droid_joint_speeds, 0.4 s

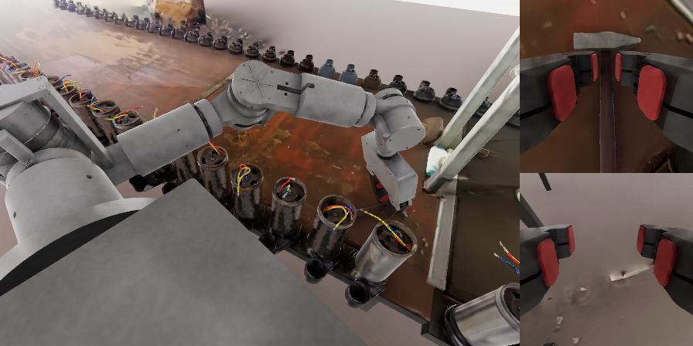R joints 70 -100 90 72 -62 -6 -128, 485 -426 -224, 75 -4 -66, -3 -100 2, 106. L joints -6 99 35 -38 -118 51 -12, 750 91 28, 34 -20 -92, -55 -83 -2, 51. Torso joints 576. Base. Head 46 48. Camera 120 44 712, 46 48 -74, 72 -69 0

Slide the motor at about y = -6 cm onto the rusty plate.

[0.00, 0.00, 0.00, 0.00, 0.00, 0.00, 0.00, 0.00, -0.04, -0.02, -0.02, -0.04, -0.01, 0.01, 0.02, 0.00, 0.000, 0.000, 0.000, 0.000, 0.00, 0.00]
